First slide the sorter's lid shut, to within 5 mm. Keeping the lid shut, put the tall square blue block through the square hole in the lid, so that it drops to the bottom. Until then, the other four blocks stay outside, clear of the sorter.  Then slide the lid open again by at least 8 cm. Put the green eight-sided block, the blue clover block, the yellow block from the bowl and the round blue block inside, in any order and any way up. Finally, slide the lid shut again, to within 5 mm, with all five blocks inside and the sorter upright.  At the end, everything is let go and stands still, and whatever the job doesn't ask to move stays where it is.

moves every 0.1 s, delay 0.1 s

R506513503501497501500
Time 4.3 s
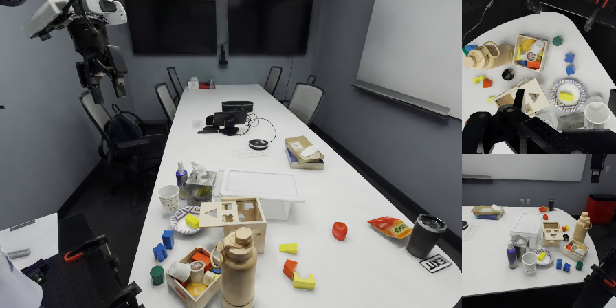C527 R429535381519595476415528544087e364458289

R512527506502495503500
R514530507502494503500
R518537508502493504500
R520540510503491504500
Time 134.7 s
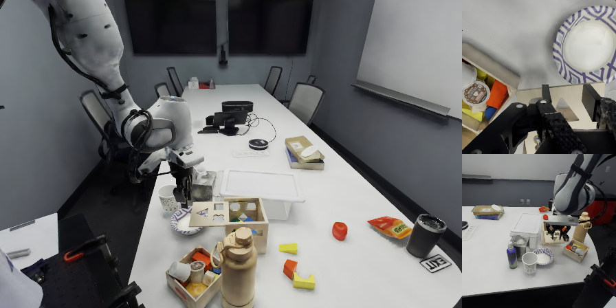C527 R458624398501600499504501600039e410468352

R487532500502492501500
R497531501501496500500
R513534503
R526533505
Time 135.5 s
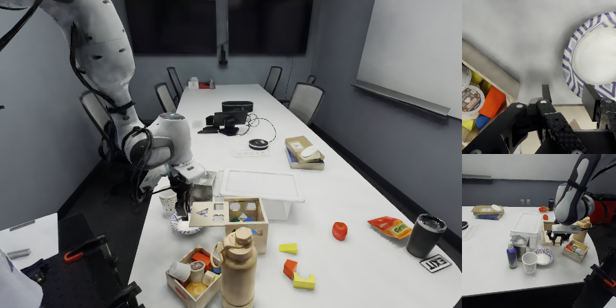C527 R463634396501600500498500600039e417474356

R542510511500498502500
R534509510500498503500
R537509509500498502500
R536509508499498502500
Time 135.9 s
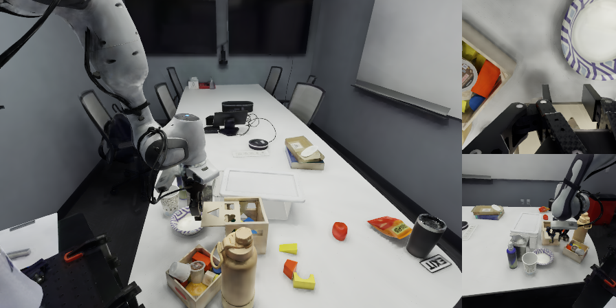C527 R474635397502600501499499600039e422477357

R535509509499498502500
R528509508499497502500
R527509507499497502500
R524509505499497502500
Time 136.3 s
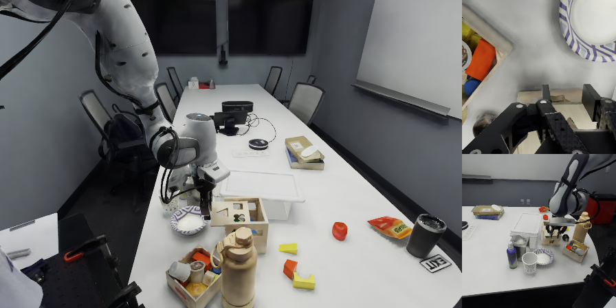C527 R481635398502600502499498600039e425479356

R523508505498498502500
R521508505498498502500
R520508504498497502500
R520508504498497501500
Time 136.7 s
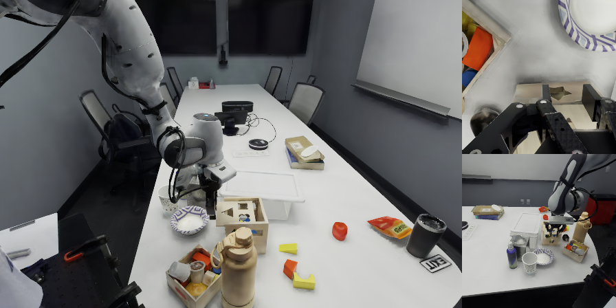C527 R484635398501600502499498600039e427480357

R520508503498497501500
R519508502498497501500
R516508502498497501500
R514508501498497501500
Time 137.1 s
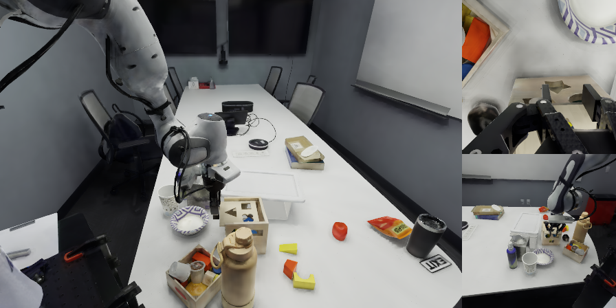C527 R487635399501600502499498600039e428481357

R511508501498497501500
R510507501498497502500
R510507501498497502500
R510507501498497502500
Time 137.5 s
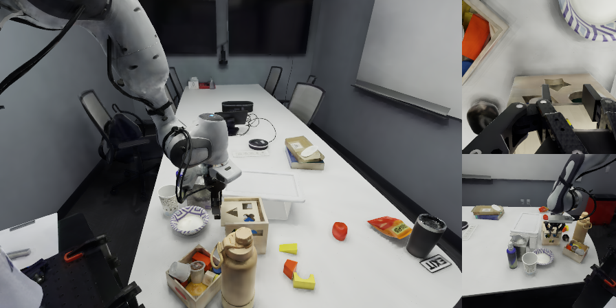C527 R488635399501600501498499600039e429482357

R509507501
R506506502
R502504502
R499501502
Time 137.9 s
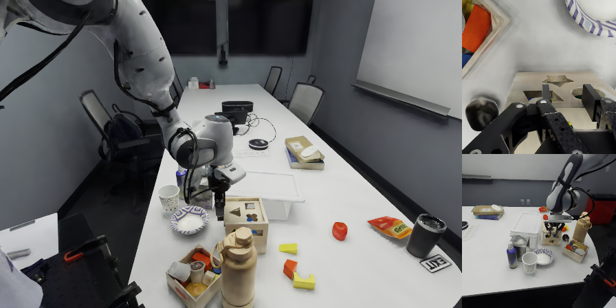C527 R490637398500600500497500600039e430483357

R498499502
R497498502
R497497501
R497498500
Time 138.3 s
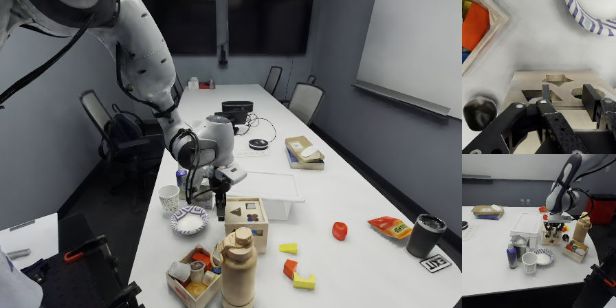C527 R491638399500600500496500600039e431484358

R498498500
R498498499
R498498499
R498498499
R498498499
R498498499
R499498499
R499498499
R498498499
R498498499
R498499499
hold
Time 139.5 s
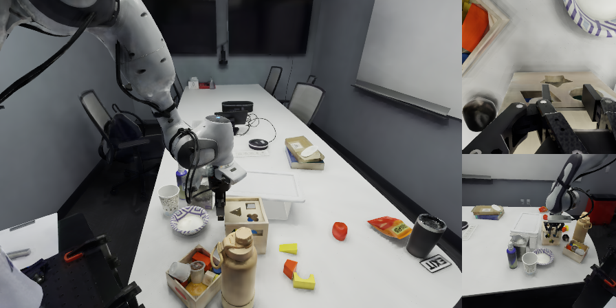C527 R490637399499600500496500600039e431483357

hold
hold
hold
hold
R491488500500501499510
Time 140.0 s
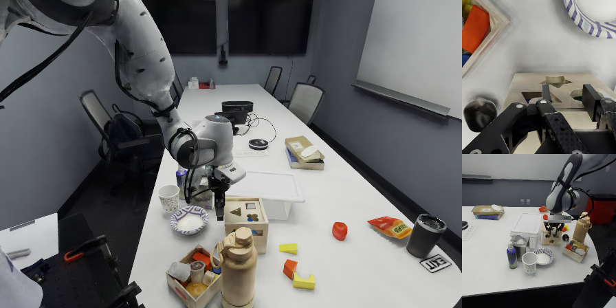C527 R490637399499600500496500600039e430482357

R481475500500501499510
R474456500500501499521
R471440499500500499514
R474429496499500499524
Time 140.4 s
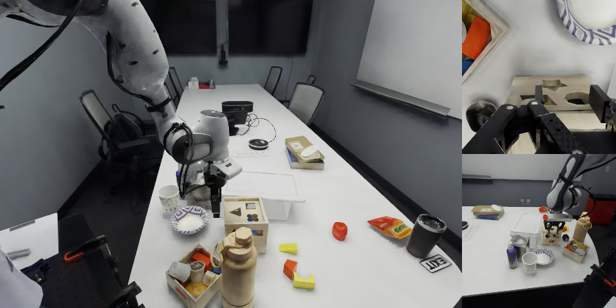C527 R485629400499600501496499600063e425477353

R478423494499501500515
R481428492499501500524
R484435492500501499514
R489457493500501499506
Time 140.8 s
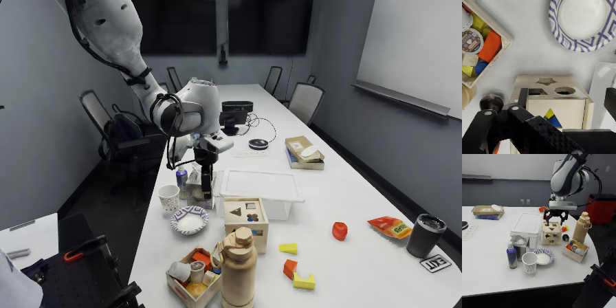C527 R480611400499600501496499600084e416466345

R492477494
R496493495
R499501497
R501503499
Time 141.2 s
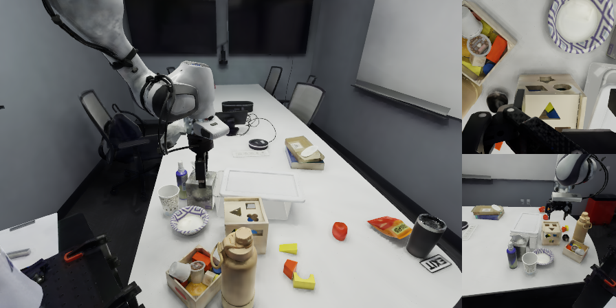C527 R477602399499600502496498600087e411461338

R503501500
R503501501
R503501501
R503501501
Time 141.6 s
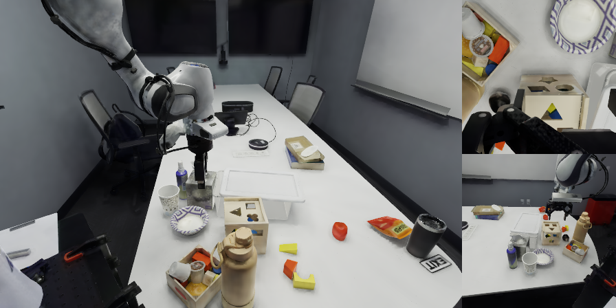C527 R477602398500600501497499600087e411461338

R503502501
R502502502
R502502502
R502502502
R502501502
R502501502
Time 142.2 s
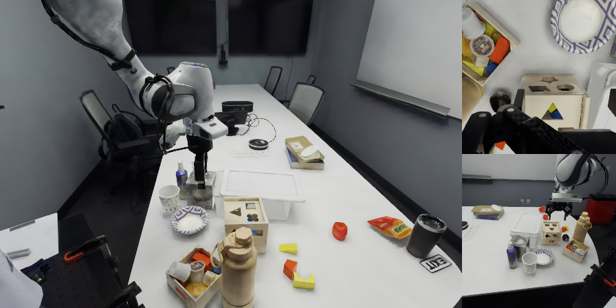C527 R477602398500600500497500600087e411461338

R502500502
R501500502
hold
hold
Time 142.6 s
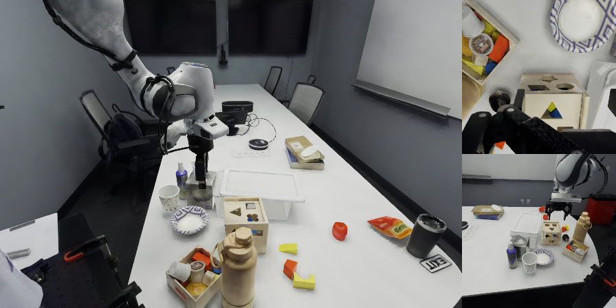C527 R478602399500600500497500600087e411461339

hold
hold
hold
hold
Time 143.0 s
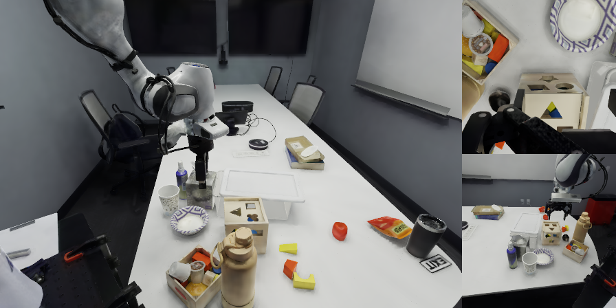C527 R478602399500600500497500600087e411461339

hold
hold
hold
hold
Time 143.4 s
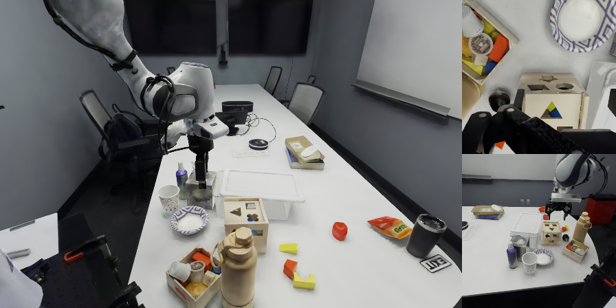C527 R478602399500600500497500600087e411461339

hold
hold
hold
hold
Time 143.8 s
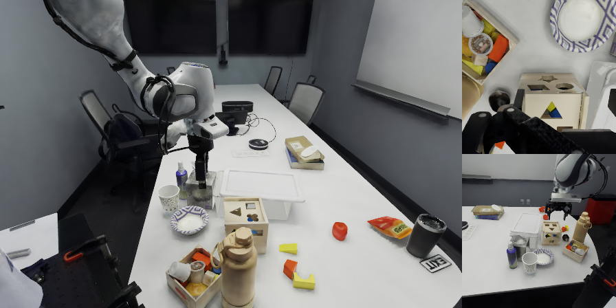C527 R478602399500600500497500600087e411461339

done
